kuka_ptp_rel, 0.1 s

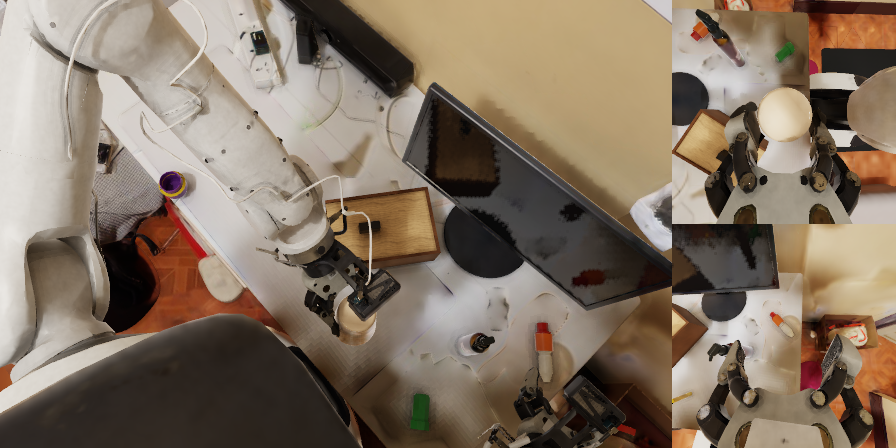R joints -90 -75 91 -126 -74 1 62, 455 -242 196, 81 12 -58, 14 -99 -2, 113. L joints 138 56 -113 -125 8 -9 8, 278 53 204, 0 -69 -72, -99 -8 7, 67. Camera 200 -2 1041, 17 22 -96, 79 -61 0

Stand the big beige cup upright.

R: PTP_REL {A1 -0.56, A2 0.04, A3 -0.10, A4 -0.33, A5 -0.01, A6 -0.42, A7 -0.76}
R: GRIP(94.3)
L: PTP_REL {A1 -0.05, A2 -1.57, A3 -0.13, A4 0.51, A5 -0.80, A6 -1.86, A7 0.02}
L: GRIP(25.5)
